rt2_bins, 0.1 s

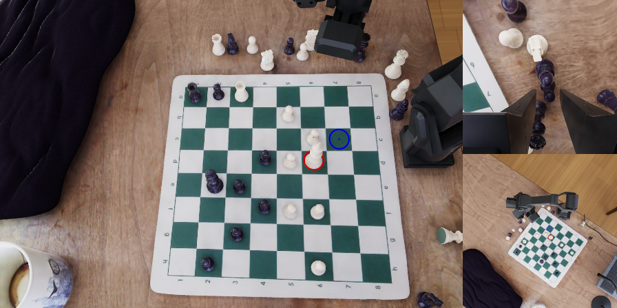R 113 -195 34, 0 0 -100, -30 -95 0, 24. Camera 238 233 578, 9 -36 -93, -100 -3 -8

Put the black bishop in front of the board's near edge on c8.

0 128 128 127 128 128 128 181
